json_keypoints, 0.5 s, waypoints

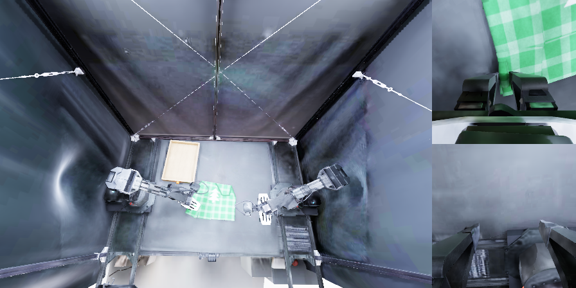R -92 -263 169, 0 0 -100, 100 -1 0, 62. L -52 146 37, -1 -5 -100, -45 -89 5, 12. Camera -213 11 1245, 44 -2 -90, 2 -100 3
{"right": {"points": [-92.0, -263.0, 288.6, -133.1, -262.4, 168.5, -50.7, -263.3, 168.6]}, "left": {"points": [-50.8, 152.6, 156.7, -58.7, 132.3, 37.6, -44.5, 160.6, 36.1]}}

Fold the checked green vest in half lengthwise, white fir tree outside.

{"right": {"points": [-92.1, -262.9, 288.6, -133.2, -262.3, 168.5, -50.9, -263.3, 168.6]}, "left": {"points": [-61.7, 169.5, 150.4, -68.4, 154.0, 30.9, -56.0, 177.6, 30.1]}}
